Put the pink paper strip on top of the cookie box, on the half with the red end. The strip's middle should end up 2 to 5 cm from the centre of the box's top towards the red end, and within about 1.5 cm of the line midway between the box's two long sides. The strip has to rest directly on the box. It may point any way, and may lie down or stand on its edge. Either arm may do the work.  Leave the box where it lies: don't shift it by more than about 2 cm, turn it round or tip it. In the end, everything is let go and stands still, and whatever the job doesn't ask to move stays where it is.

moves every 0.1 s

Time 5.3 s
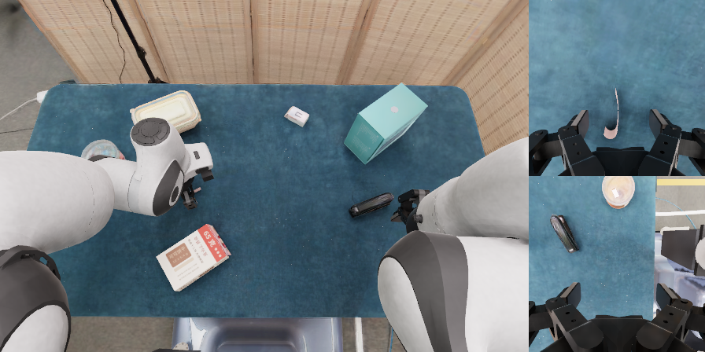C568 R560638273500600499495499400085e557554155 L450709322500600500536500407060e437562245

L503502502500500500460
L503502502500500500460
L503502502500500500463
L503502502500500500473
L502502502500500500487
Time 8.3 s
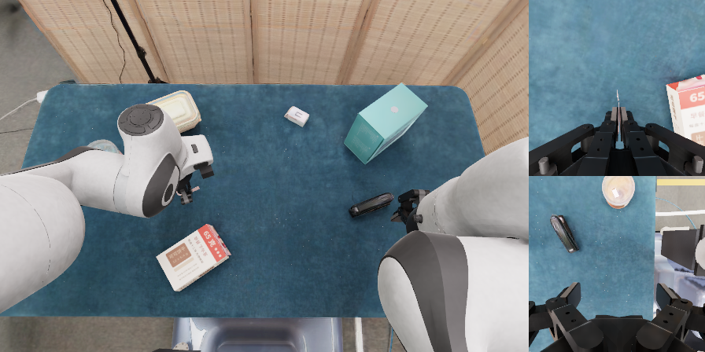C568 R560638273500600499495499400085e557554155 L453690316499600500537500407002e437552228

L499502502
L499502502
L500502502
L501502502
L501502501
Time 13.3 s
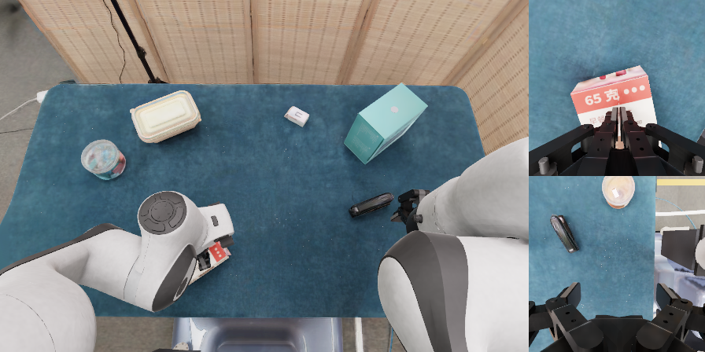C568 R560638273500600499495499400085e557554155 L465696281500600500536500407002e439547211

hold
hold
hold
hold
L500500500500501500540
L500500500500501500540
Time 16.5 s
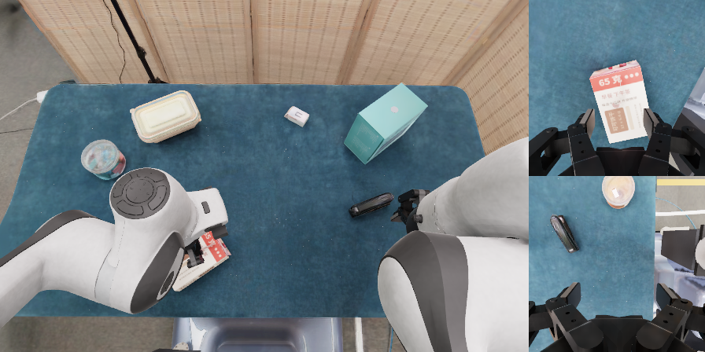C568 R560638273500600499495499400085e557554155 L464674282499600501536501407055e434546187

L504494498
L502494499
L501496499
L500498499
L499500500
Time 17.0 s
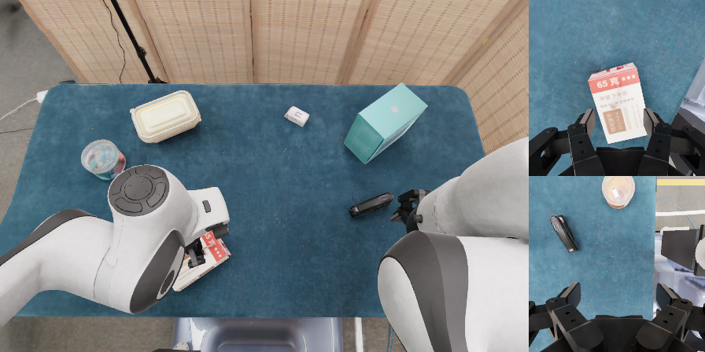C568 R560638273500600499495499400085e557554155 L465672281500600500536500407055e434546186

hold
L499502499
L499502499
L499502499
L499502499
L499502499
L499502499
L499502499
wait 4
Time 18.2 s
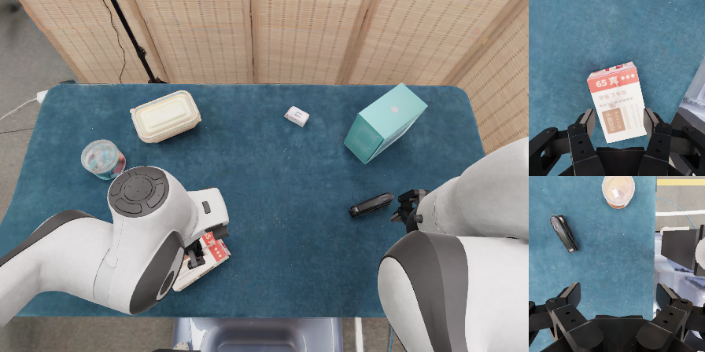C568 R560638273500600499495499400085e557554155 L464672281500600500536500407055e434546186

hold
hold
hold
hold
hold
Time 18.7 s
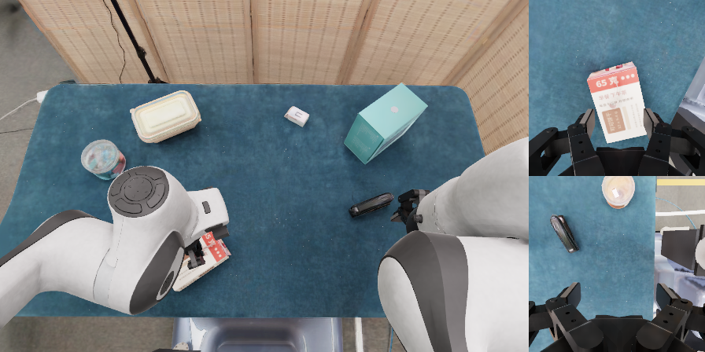C568 R560638273500600499495499400085e557554155 L464672281500600500536500407055e434546186

hold
hold
hold
hold
hold
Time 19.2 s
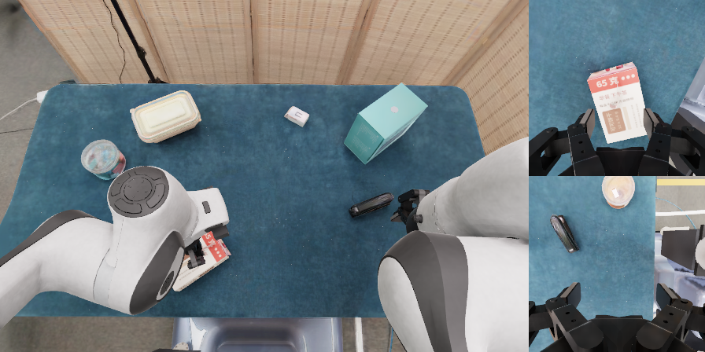C568 R560638273500600499495499400085e557554155 L464672281500600500536500407055e434546186

done
